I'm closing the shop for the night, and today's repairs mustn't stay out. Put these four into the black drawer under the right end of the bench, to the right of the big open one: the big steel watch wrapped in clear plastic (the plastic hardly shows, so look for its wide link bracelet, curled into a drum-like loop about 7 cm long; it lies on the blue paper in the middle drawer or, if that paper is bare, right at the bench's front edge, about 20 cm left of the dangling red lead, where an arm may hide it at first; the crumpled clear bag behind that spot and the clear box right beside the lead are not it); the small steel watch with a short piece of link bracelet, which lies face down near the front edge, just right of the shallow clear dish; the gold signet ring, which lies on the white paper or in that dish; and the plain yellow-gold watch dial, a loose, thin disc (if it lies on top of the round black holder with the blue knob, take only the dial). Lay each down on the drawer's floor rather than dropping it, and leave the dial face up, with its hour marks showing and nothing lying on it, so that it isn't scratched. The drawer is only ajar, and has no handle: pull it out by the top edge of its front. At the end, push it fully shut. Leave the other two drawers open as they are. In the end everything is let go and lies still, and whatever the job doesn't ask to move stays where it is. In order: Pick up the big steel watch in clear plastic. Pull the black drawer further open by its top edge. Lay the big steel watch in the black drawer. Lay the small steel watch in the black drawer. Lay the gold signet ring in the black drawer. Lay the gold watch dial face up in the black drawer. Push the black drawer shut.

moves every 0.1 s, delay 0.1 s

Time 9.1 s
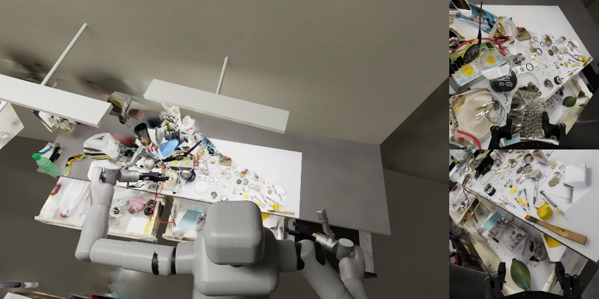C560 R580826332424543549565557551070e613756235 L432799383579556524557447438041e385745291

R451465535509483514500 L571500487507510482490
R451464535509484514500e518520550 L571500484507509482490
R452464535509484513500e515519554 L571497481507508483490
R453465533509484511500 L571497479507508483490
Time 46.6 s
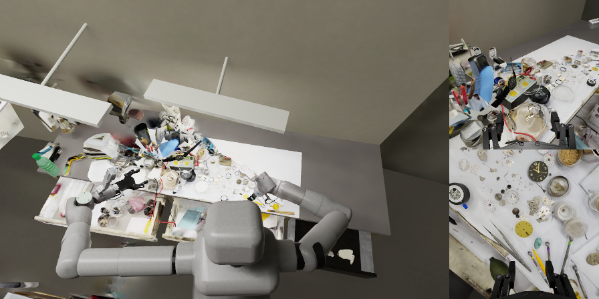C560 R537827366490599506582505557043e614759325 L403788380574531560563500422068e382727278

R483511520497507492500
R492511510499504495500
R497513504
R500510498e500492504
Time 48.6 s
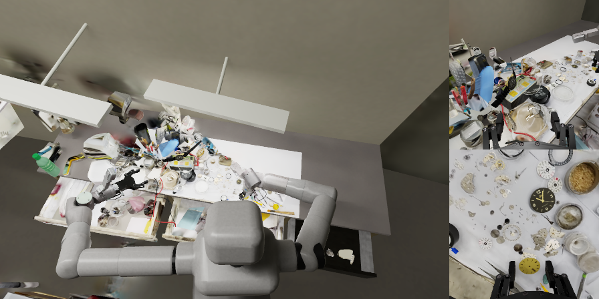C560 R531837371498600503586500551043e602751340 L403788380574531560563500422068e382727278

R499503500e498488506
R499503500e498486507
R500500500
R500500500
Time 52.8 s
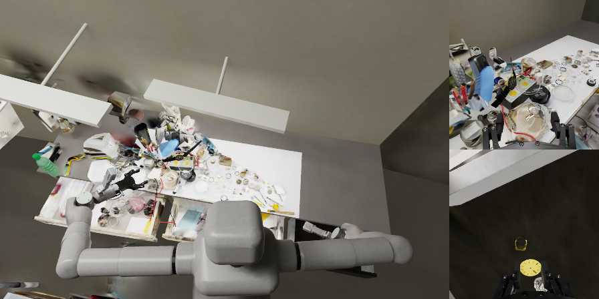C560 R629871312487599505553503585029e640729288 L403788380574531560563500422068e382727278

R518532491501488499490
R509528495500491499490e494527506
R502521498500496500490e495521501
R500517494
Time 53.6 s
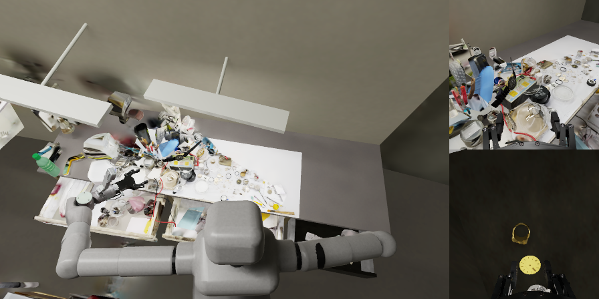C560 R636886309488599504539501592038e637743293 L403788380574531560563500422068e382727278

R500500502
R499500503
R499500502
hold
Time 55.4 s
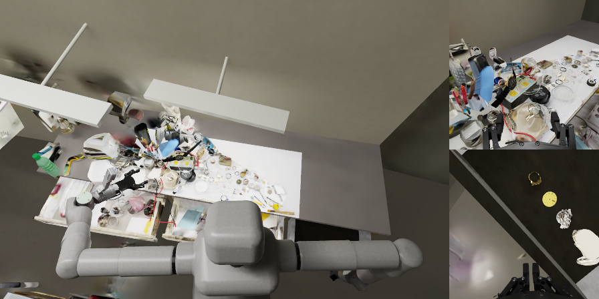C560 R638864281502598518577487563005e640720282 L403788380574531560563500422068e382727278

R499515502501502500500
R501505506501502500500
R504500510502503500500
R503500514503503501500
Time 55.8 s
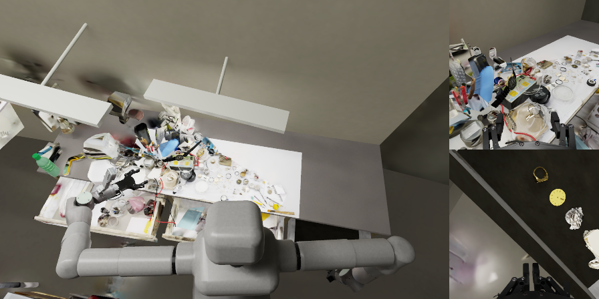C560 R637870281503598518579487560005e640727284 L403788380574531560563500422068e382727278

R504500519504504501500
R505500527506505501500
R508499543509508501500
R510499554511510502500
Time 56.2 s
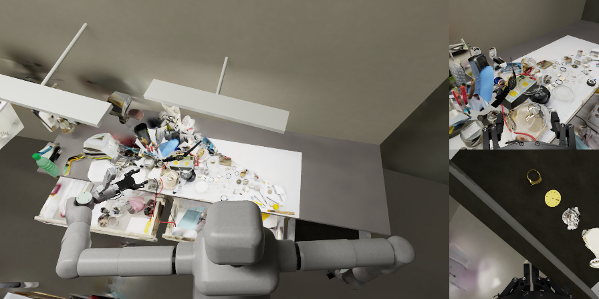C560 R638870285502598521583487554003e640727285 L403788380574531560563500422068e382727278

R512498567514513502500
R514498575516515502500
R513498577516515503500
R513497575515514503500
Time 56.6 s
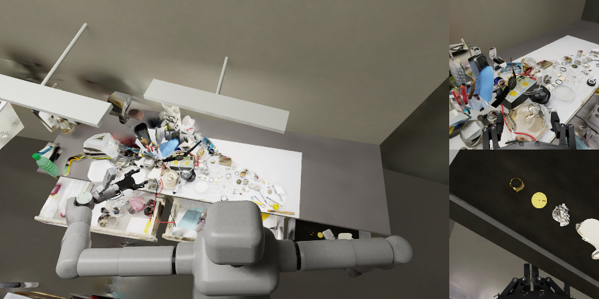C560 R642870307504594535593484534003e640729286 L403788380574531560563500422068e382727278

R511497562513512502500
R509497550511509501500
R505497534507506501500
R504497525505504500500e500505498
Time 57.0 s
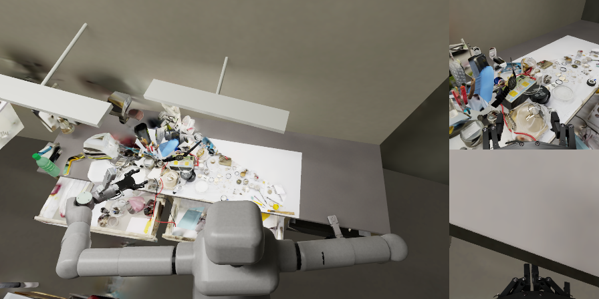C560 R646870327508588547597483517003e639733288 L403788380574531560563500422068e382727278

R503497521505503500500e500505497
R504498518505504500500
R503497518504503500500
R503495518504501500500
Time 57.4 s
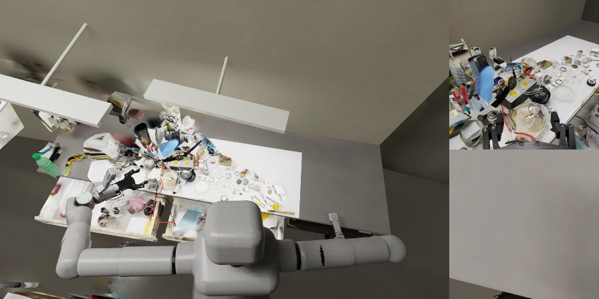C560 R647871330509587548598483512002e639735288 L403788380574531560563500422068e382727278

R503493518504500500500
R502493518505500500500
R502493518505501499500
R503493518505501499500
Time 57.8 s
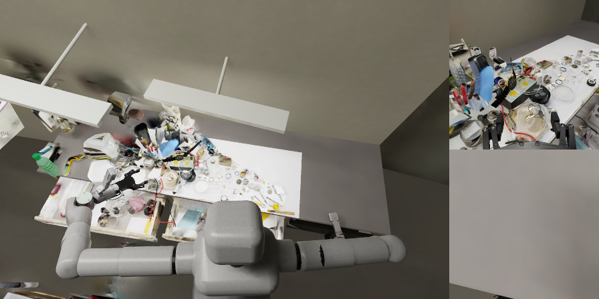C560 R647872330509587548598484512002e639735288 L403788380574531560563500422068e382727278

R502493518505501499505
R502493518505500500505
R503493518504500500500
R503493518504501499500
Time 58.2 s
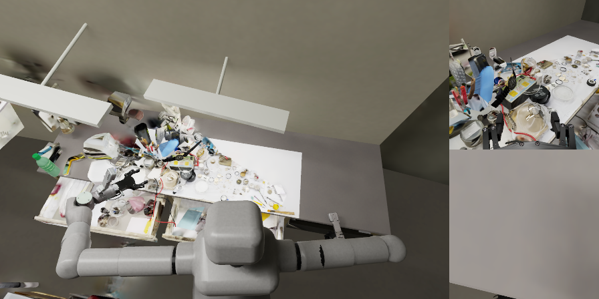C560 R647872330509587548598484512002e639735288 L403788380574531560563500422068e382727278

R501490511505501499512
R500486504505501499512
R499480489504500499540
R499477474503500499540
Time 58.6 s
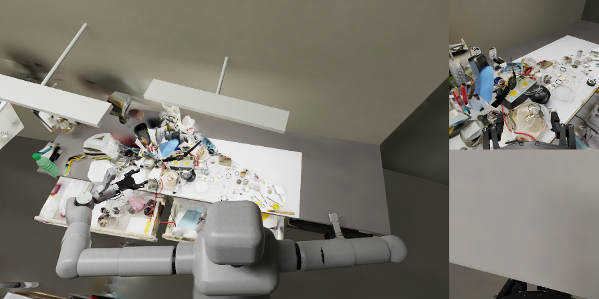C560 R646869330509586550598483511018e640733287 L403788380574531560563500422068e382727278

R499479464501501500540
R497484459498501500527
R498489470499500499515
R499492479499500500505
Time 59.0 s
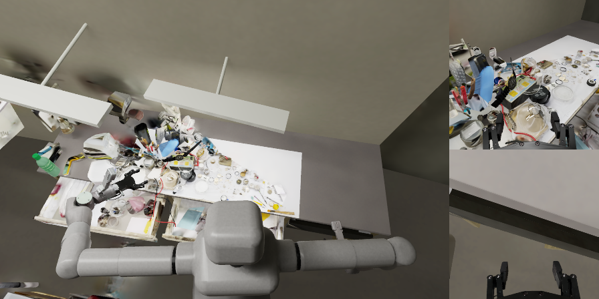C560 R644861319510585552598482511066e640726284 L403788380574531560563500422068e382727278

R500496488
R501499495
R500500498
R500500498
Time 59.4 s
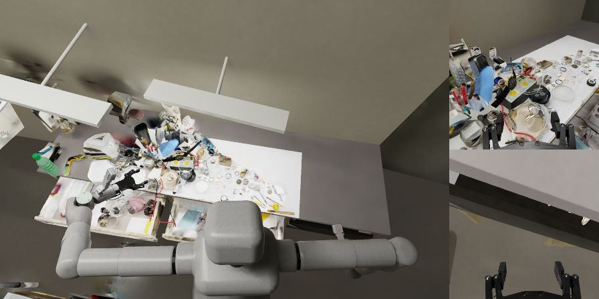C560 R644859315510585552598482511069e640724284 L403788380574531560563500422068e382727278

R500500498
R500500498
R500500498
hold
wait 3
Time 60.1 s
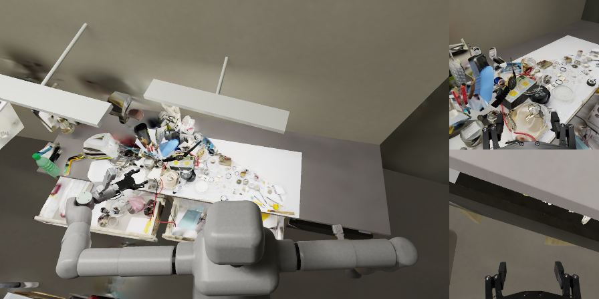C560 R644859315510585552598483511069e640724284 L403788380574531560563500422068e382727278

hold
hold
hold
hold
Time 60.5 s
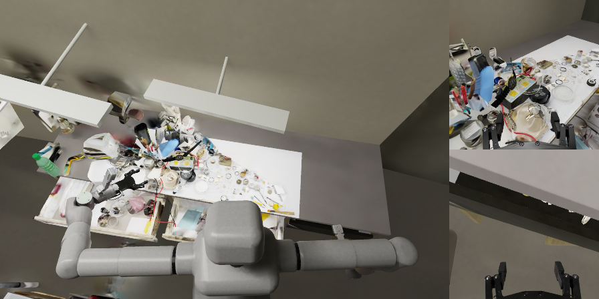C560 R644859315510585552598483511069e640724284 L403788380574531560563500422068e382727278

hold
hold
hold
hold
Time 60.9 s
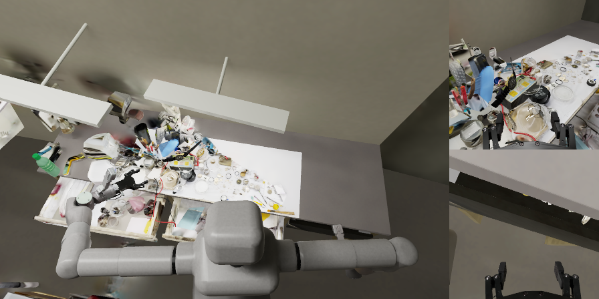C560 R644859315510585552598483511069e640724284 L403788380574531560563500422068e382727278

hold
hold
hold
hold
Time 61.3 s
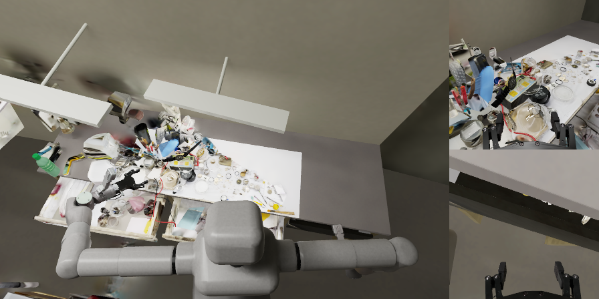C560 R644859315510585552598483511069e640724284 L403788380574531560563500422068e382727278

done
